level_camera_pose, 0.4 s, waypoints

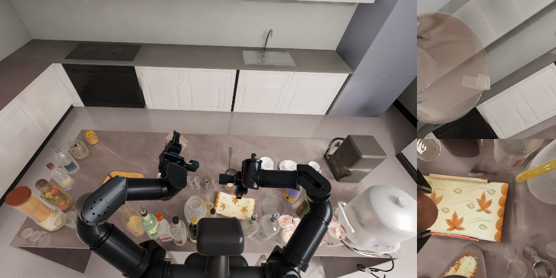R 194 1037 528, -5 99 9, 11 -9 99, 43. L -155 722 657, -12 15 98, -53 82 -19, 65. Camera 1241, 2 74 67, 100 -3 0
R549759382495599509511491599043 L461681414488515598447582481065

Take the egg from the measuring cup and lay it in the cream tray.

R548790384495599509511492599032 L461681414488515598447582481026
